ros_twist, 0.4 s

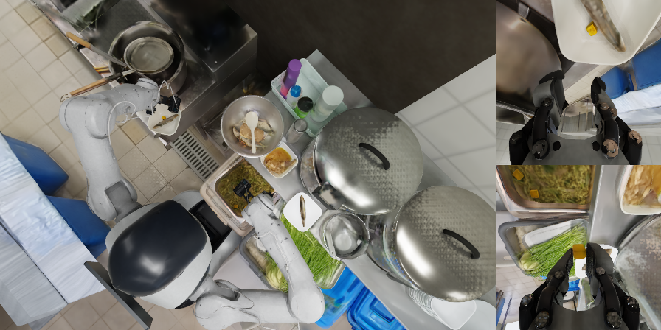R 366 -130 150, 23 2 -97, 97 2 23, 17. L 316 534 104, -3 24 -97, -84 -53 -10, 35. Camera 297 -85 1348, 10 9 -99, 70 -72 1

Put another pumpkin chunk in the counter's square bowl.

right_twist: {linear: {x: 0.094, y: -0.145, z: -0.071}, angular: {x: 0.03, y: 0.00, z: -0.56}}
right_gripper: {position: 0.011}
left_twist: {linear: {x: 0.000, y: 0.000, z: 0.000}, angular: {x: 0.00, y: 0.00, z: 0.00}}
left_gripper: {position: 0.035}
